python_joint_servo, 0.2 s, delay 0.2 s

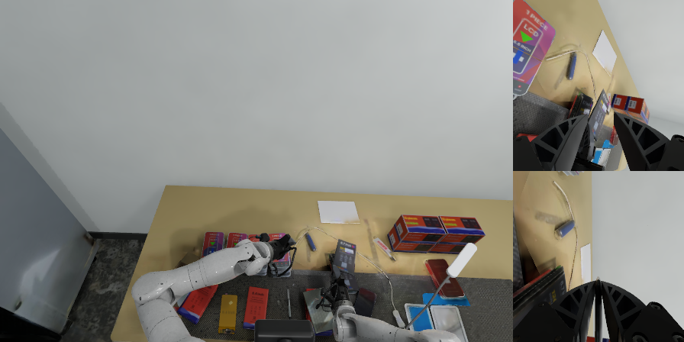R joints -52 -21 -11 -105 5 38 -55, 435 -294 120, 99 0 -17, 17 0 99, 7. L joints 26 -51 -14 -112 -158 -16 39, 462 -83 270, 49 -66 -57, 34 -46 82, 39. Camera -74 69 1292, 68 0 -74, 3 -100 2
right.servo_j([-0.915, -0.371, -0.188, -1.837, 0.083, 0.663, -0.961])
right.gripper.move(0.007)
left.servo_j([0.460, -0.887, -0.243, -1.958, -2.764, -0.276, 0.677])
left.gripper.move(0.039)

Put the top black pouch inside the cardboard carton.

right.servo_j([-0.917, -0.370, -0.183, -1.839, 0.075, 0.614, -0.974])
right.gripper.move(0.000)
left.gripper.move(0.040)
